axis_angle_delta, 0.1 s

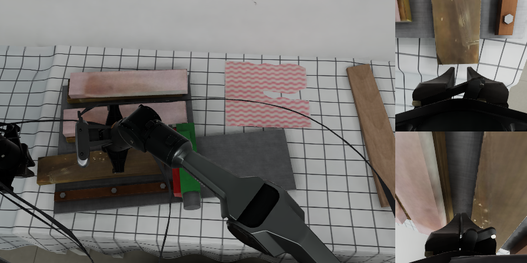R 330 248 65, 20 51 -83, -93 -17 -33, 0. L 255 411 64, 2 -11 -99, -98 -18 0, 17. Camera -12 -8 876, 43 6 -90, 8 -100 -2

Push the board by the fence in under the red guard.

right position: 0.4 0.6 -0.2; rotation: 0.66 -0.66 -0.35 1.4
left position: -0.3 1.2 0.1; rotation: 0.79 0.47 -0.41 0.9; gripper: 1.6
